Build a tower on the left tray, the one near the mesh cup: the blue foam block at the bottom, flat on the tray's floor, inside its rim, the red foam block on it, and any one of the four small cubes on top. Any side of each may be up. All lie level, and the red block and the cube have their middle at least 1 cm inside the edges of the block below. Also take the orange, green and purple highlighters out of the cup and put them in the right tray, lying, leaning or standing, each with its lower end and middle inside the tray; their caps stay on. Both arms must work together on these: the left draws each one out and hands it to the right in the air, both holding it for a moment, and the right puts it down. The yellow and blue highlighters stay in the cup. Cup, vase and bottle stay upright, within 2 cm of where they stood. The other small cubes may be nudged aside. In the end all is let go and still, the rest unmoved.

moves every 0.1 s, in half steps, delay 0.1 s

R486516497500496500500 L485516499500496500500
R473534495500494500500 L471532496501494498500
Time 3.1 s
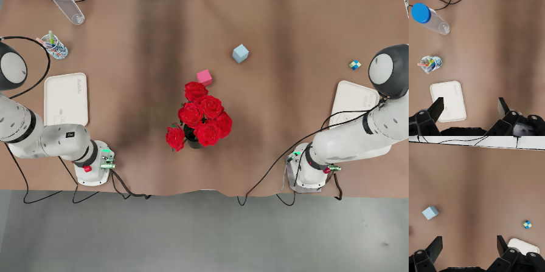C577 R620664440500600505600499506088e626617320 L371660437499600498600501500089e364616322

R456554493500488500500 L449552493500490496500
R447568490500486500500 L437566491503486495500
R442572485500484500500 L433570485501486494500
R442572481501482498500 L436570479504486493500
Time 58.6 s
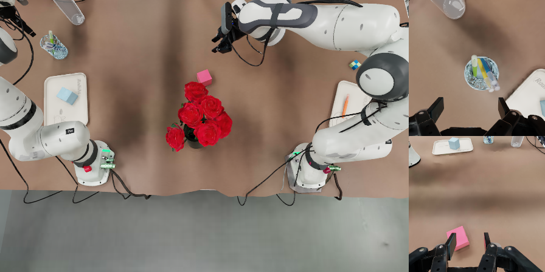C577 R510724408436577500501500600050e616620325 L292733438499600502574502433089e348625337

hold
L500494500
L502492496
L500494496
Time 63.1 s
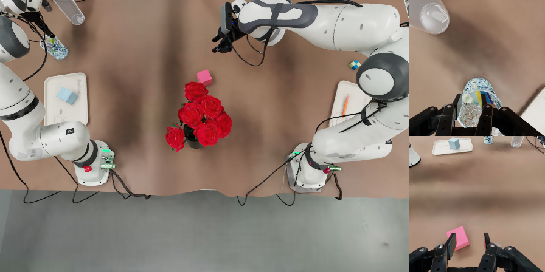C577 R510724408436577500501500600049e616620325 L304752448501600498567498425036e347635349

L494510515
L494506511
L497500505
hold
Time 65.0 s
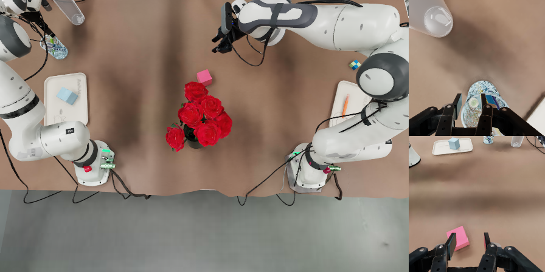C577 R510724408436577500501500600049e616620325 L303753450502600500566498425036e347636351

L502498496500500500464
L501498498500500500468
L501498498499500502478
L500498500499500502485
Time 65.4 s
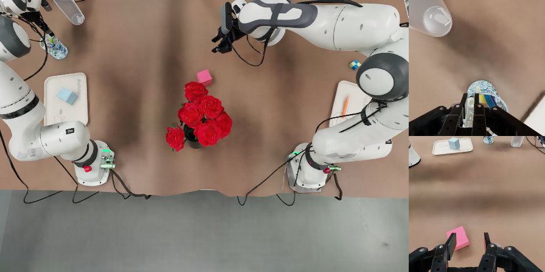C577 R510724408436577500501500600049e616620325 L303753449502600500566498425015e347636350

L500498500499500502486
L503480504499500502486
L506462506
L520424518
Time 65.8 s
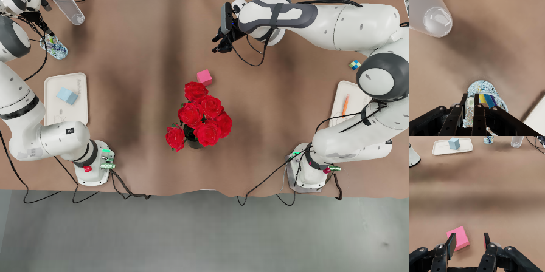C577 R510724408436577500501500600049e616620325 L303751449503600500566498425015e347635349

L530394529
L537366540
L539354546
L534350538498496504490
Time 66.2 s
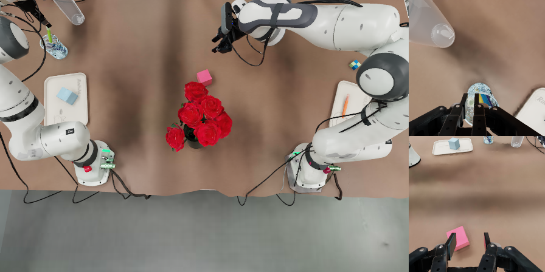C577 R510724408436577500501500600049e616620325 L310734453504600501565498424015e349631346

L529350531497494505490
L540376515496486503490
L556400501496478500490
L573442491496470498490
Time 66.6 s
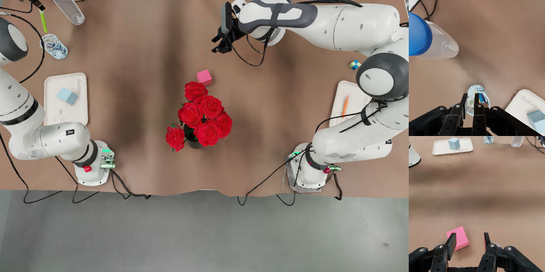C577 R510724408436577500501500600049e616620325 L317713456506600501568497427015e352628342

L584472483496468495490
L589494477496466495490
L569504478496472495490
L570506474498470495490
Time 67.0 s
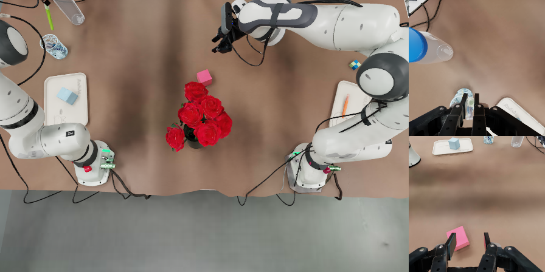C577 R510724408436577500501500600049e616620325 L330709453508600500578494438015e355625338

L575504474499468493490
L585504473502464492490
L571504481504470493490
L575504483506470494490
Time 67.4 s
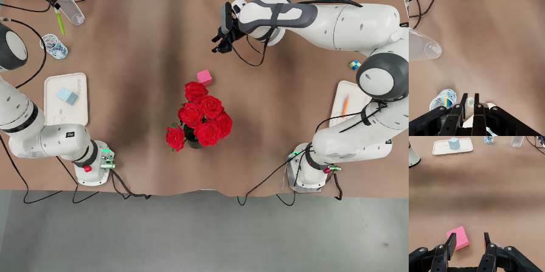C577 R510724408436577500501500600049e616620325 L341709449512599498585489449015e358621334

L577504482504468493490
L585504482505464491490
L570504488506470494490
L573504487506470494490
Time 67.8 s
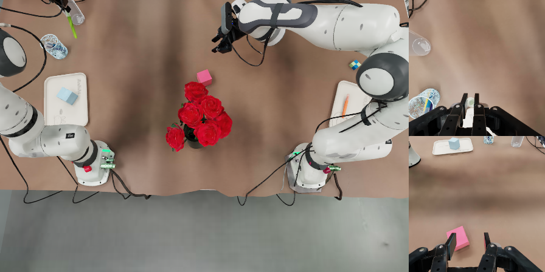C577 R510724408436577500501500600049e616620325 L353709445515599500591486461015e360619328

L576504484506468494490
L586504483505464491490
L570502488506470494490
L573502487504468493490
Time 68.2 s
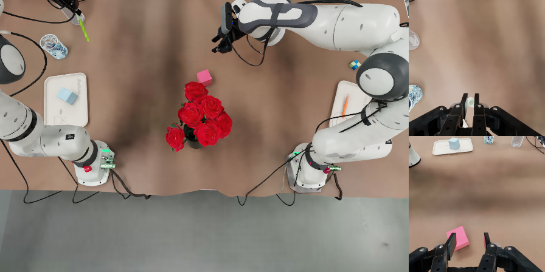C577 R510724408436577500501500600049e616620325 L365710441519598501595482474015e362616323

L575500488505466491490
L584502486505464491490
L570502492506470492490
L574502489506468494490
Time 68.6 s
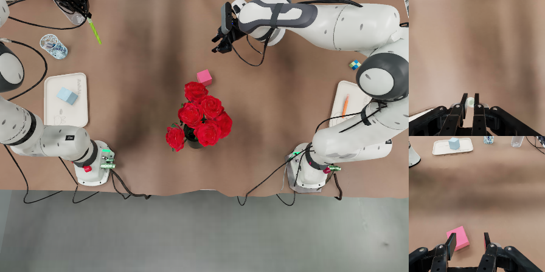C577 R510724408436577500501500600049e616620325 L376710437522598503597479487015e364615318

L576500489505466491490
L584500486505462491490
L570498492505470491490
L573500491505468491490
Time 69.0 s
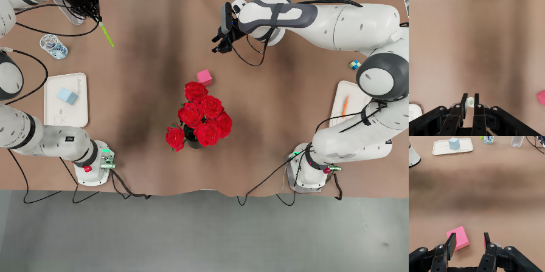C577 R510724408436577500501500600049e616620325 L388711433525597506597475501015e366613314

L577500491505466491490
L585500489506462489490
L572498493505470491490
L574498492505468491490
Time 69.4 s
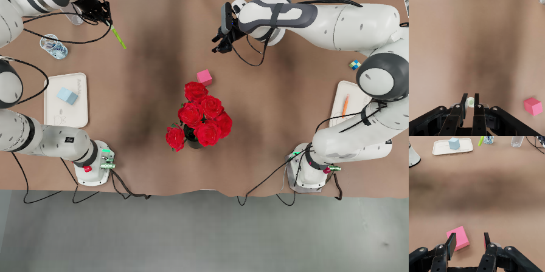C577 R510724408436577500501500600049e616620325 L400712430527596509595472515015e367613310

L577498491505466491490
L587498490504462488490
L574498494505470491490
L574498492504468488490
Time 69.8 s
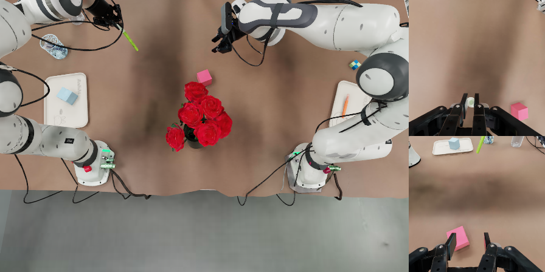C577 R510724408436577500501500600049e616620325 L411713426529595512591469528015e368612307

L576498493504466488490
L586498492505464487490
L573496496504470488490
L578498494504468488490
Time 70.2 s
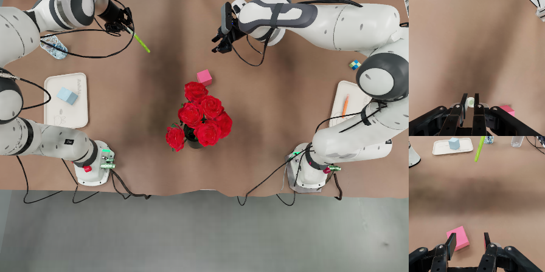C577 R510724408436577500501500600049e616620325 L423715422531594515585465540015e370612304

L580498495504466488490
L591500492502464488490
L577498496502470488490
L580498495502468488490
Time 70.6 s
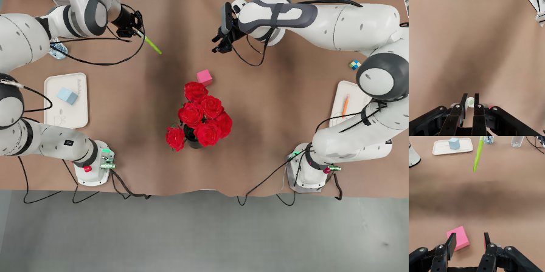C577 R510724408436577500501500600049e616620325 L434716418532593519577463552015e371612303

L582500496503466486490
L591504494501464485490
L579504497503470486490
L582508499501470485490
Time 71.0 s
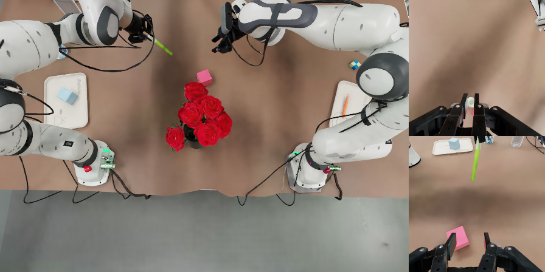C577 R510724408436577500501500600049e616620325 L445717414533591523567460563015e373612303

L586512501501468485490
L596516499500466484490
L582514503500472487490
L586516505500474487490
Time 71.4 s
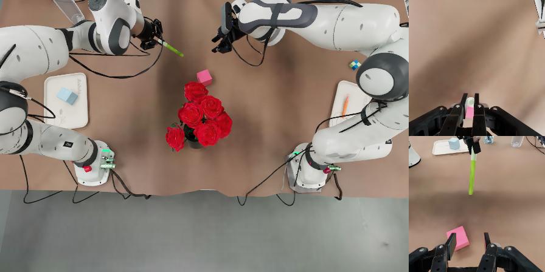C577 R510724408436577500501500600049e616620325 L456720410535590526555458572015e375612304

L588518509500474487490
L596520508500474487490
L605516511502480488490
L607508516502486488490
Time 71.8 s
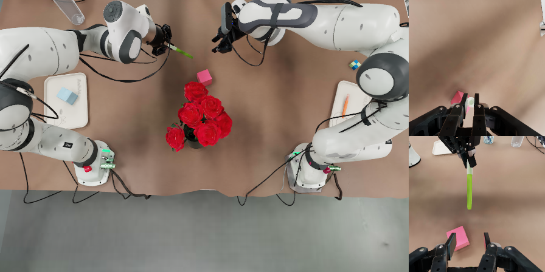C577 R510724408436577500501500600049e616620325 L465724407535589529546457578015e378613308

L600502524501490489490
L590498527503492490490
L577496530502494492490
L561496530502496492490
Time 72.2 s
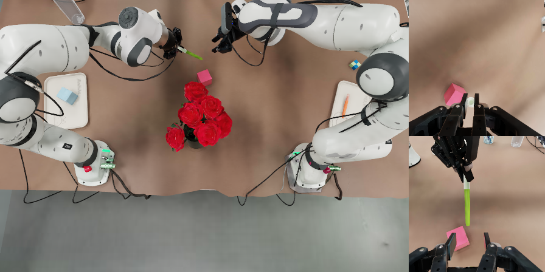C577 R510724408436577500501500600049e616620325 L476725406535589530543456579015e380615313

L554494531502496492490
L548494530504496493490
L546494529504496493490
L547494527504496493490
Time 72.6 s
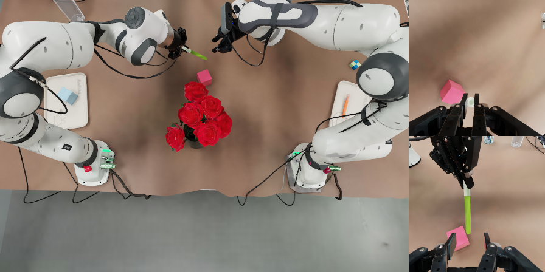C577 R510724408436577500501500600049e616620325 L480726406536589530542456580015e382616316

L547494527504498493490
L546494529503498495490
L544494528503498495490
L537494529503498495490
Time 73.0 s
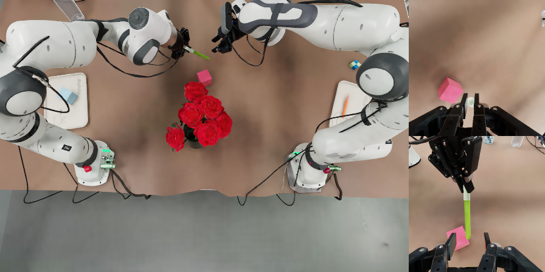C577 R510724408436577500501500600049e616620325 L483726407536588530542456580015e383617317

L531494528503496495490
L524494527503496495490
L523494526503498495490
L523494526503498495490
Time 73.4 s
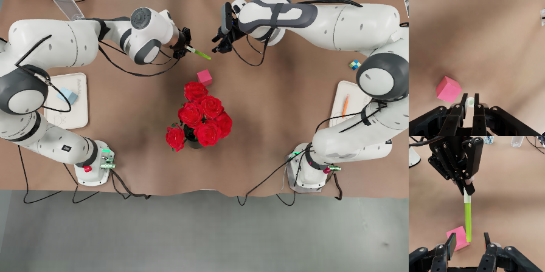C577 R510724408436577500501500600049e616620325 L484726407536588530541456580015e383617318

L524494524503498495490
L522494523
L517498516
L510500507
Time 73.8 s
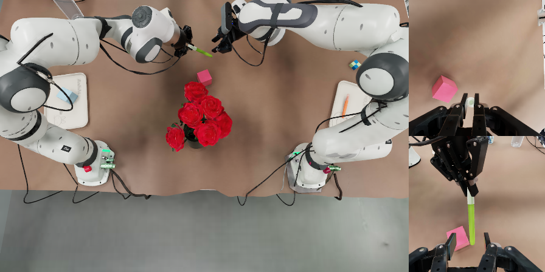C577 R510724408436577500501500600049e616620325 L486725409538587531540454580015e384618320

L504500502
hold
L496498498
L496496498
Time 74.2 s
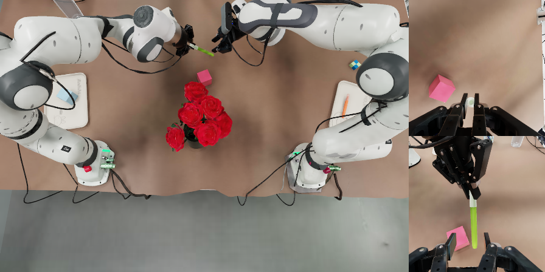C577 R510724408436577500501500600049e616620325 L487725410538587531539454580015e385618321

L496498498
L496498498
L496498498
L496498498
L496498498
L496498498
L496498498
L496498498
L496498498
L496498498
L496500498
L495502497
L495502497
